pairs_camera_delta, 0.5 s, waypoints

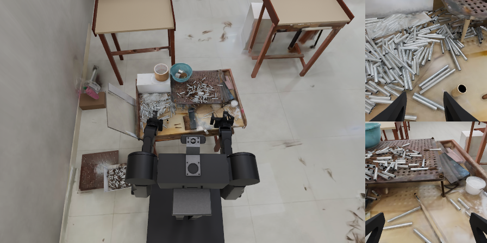R 248 -44 1320, -2 -69 72, 100 2 5, 99. L -163 -14 1339, 14 -44 89, 98 16 -8, 43. Camera 1263, 1 -46 -89

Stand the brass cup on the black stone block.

R: position x=+1 y=-2 z=-1 | L: position x=+50 y=-8 z=+3 rotation rx=-14.7 ry=+3.2 rz=+19.6 grip=-1
